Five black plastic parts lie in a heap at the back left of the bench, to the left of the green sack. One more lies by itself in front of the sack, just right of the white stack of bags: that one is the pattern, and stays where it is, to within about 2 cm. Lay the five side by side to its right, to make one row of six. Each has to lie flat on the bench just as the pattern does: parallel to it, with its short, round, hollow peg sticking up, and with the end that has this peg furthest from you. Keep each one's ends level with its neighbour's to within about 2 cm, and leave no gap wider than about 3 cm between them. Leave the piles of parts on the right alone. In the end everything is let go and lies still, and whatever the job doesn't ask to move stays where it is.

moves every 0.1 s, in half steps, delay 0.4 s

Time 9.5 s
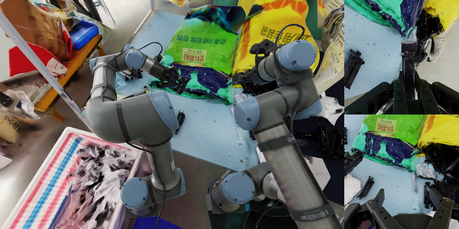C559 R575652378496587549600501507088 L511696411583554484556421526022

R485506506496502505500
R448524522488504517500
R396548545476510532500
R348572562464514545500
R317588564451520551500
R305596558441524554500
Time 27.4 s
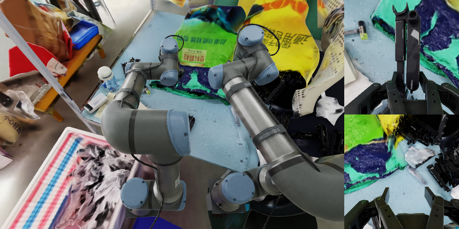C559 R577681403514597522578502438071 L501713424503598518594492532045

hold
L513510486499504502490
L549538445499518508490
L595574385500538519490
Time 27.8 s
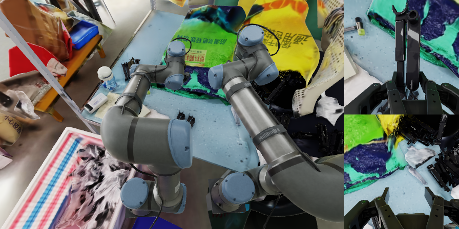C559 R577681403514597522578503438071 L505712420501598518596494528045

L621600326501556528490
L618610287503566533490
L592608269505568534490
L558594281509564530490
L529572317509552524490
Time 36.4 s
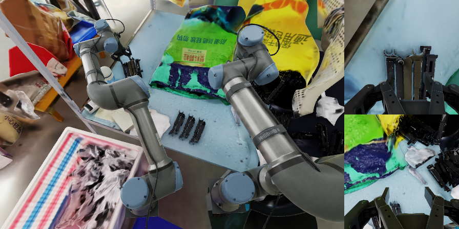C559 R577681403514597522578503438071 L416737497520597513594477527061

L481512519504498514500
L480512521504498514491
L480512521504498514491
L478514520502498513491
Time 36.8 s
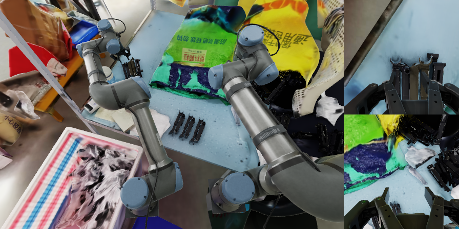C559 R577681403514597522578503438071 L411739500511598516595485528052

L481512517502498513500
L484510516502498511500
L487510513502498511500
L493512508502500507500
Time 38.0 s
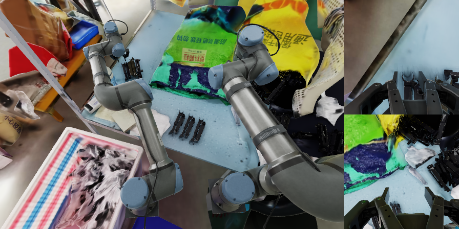C559 R577681403514597522578503438071 L404745507494598519595500530043

L503510499
L503508499
L503508499
L501502503
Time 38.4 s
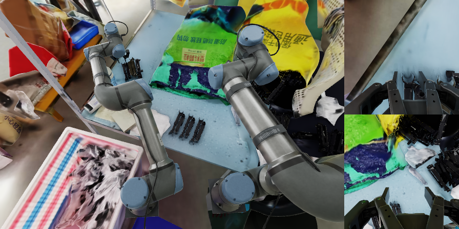C559 R577681403514597522578503438071 L404747507494598519595500530043

L502504501
L502506501
L502508501
L502506501
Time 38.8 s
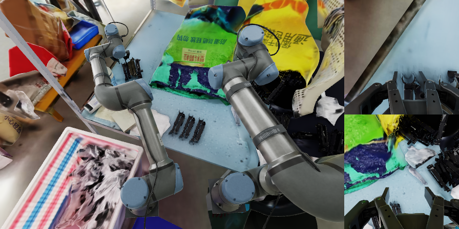C559 R577681403514597522578503438071 L404749506494598519595500530043

L502508501
L502508501
L502506501
L502506501
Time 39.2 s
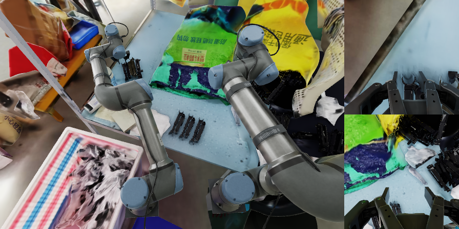C559 R577681403514597522578503438071 L404749507494598519595500530043

L502508501
L502504501
L502504501500500500460
L502502501500500500460
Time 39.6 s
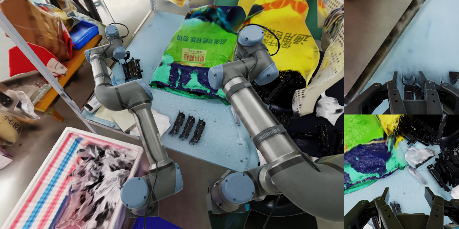C559 R577681403514597522578503438071 L404750507494598519595500530043

L502500501500500500460
L502500501500500500470
L502500501500500500470
L502500501500500500470
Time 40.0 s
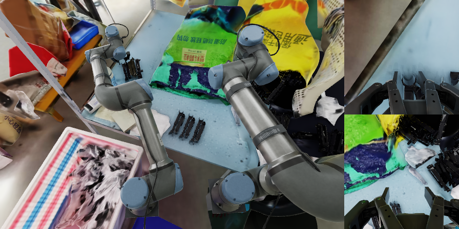C559 R577681403514597522578503438071 L404751507494598519595500530036

hold
hold
hold
hold
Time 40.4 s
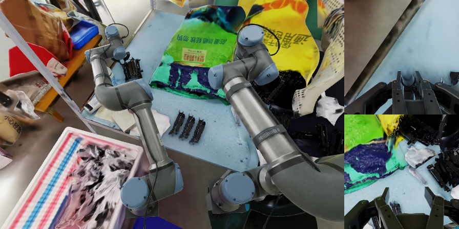C559 R577681403514597522578503438071 L404751507494598519595500530030

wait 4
L489500496
L477500492
L469500491
L466500488
L466500488
L468500489
L477498492501500498514
L489498496501500498513
L500500500500500500513
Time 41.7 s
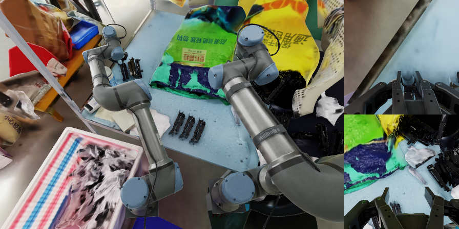C559 R577681403514597522578503438071 L400751505494598519596500530030

L500500500500500500509
L506496502
hold
hold
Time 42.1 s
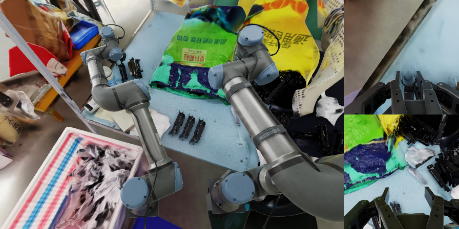C559 R577681403514597522578503438071 L398751505494598519595500530034

hold
hold
L500486500
L503474499
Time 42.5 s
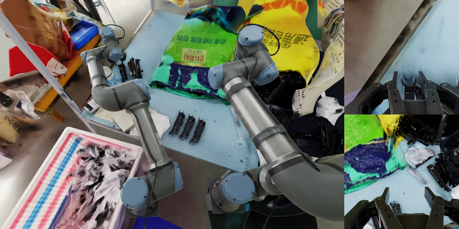C559 R577681403514597522578503438071 L398751504494598519595500530043

L503464497
L503460497
L503462497
L505464498
L504472499
L506484487498500499500
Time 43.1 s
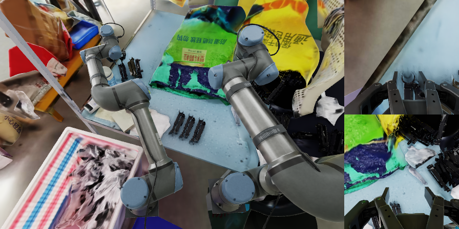C559 R577681403514597522578503438071 L398748504494598519595500530043

L510492478494500498500
L513494468492500497500
L513494468492500497500
L513496468492500497500
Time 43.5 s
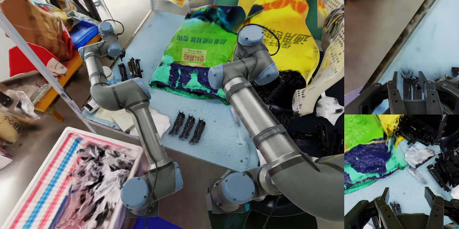C559 R577681403514597522578503438071 L399743503494598519595500530043

L512494470492500497500
L512494470492500497500
L512494472492500497500
L511496474492500497527
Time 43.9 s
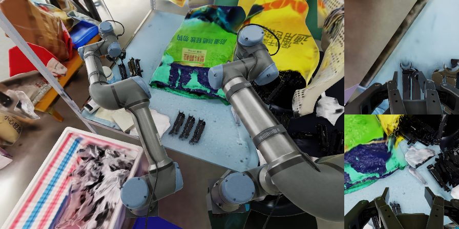C559 R577681403514597522578503438071 L401742498495599515595500530043

L510496476494500498527
L510496478494500498527
L508494482496500499515
L508496484496500499500
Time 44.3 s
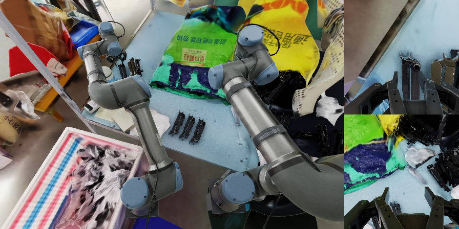C559 R577681403514597522578503438071 L403742493497599510595500530043

L508496484496500499500
L507496486
L506496487496500501500
L506496489
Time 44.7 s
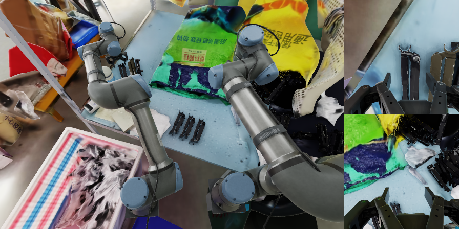C559 R577681403514597522578503438071 L404742489498600506595500530070

L505496491496500499500
L503498491
L503496492
L501498492
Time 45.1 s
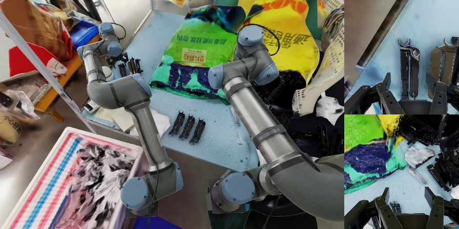C559 R577681403514597522578503438071 L405741487499600504595500530070

L502496494498500499500
L502496494
L500496494
L501502492
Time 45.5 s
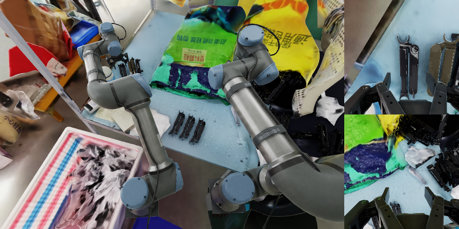C559 R577681403514597522578503438071 L406741485499600503595500530070

L499496496
L499496496498500499500
L499498496
L500496494
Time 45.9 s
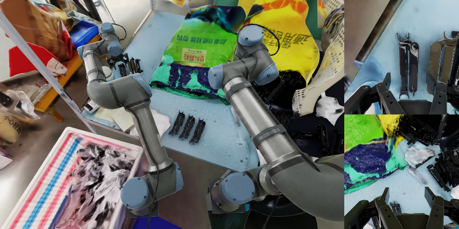C559 R577681403514597522578503438071 L407741484500600501595500530070

L502504494
L500498494
L499496496498500499500
L499496496
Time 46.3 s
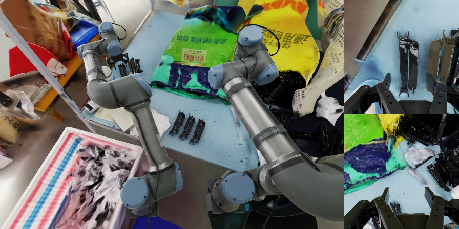C559 R577681403514597522578503438071 L407741483500600501595500530070

L499496497
L499504497
hold
hold
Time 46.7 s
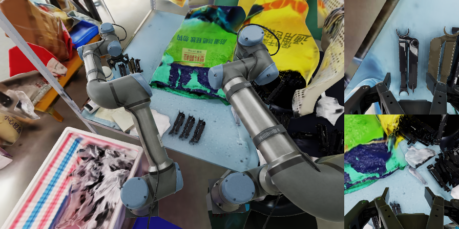C559 R577681403514597522578503438071 L408741482500600500595500530070

hold
L500510500499500502486
L502522501501498503486
L504534499501498503487
